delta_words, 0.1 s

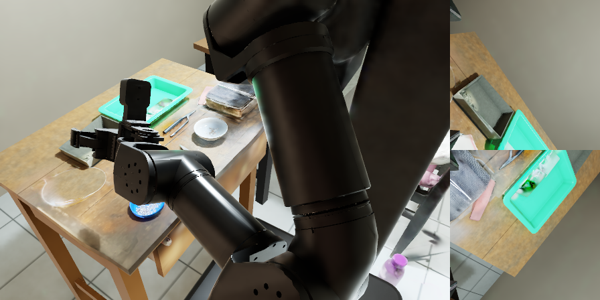R 37 432 1011, -70 68 22, -4 -34 94, 107. L -273 461 572, -64 32 70, 75 45 48, 107. Camera 642, 0 66 75, 100 0 0

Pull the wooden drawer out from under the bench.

R left 4 down 8 near 19 tipaway 5 ccw 6 tipright 5 L right 22 down 15 near 24 tipnear 8 cw 4 tipleft 5
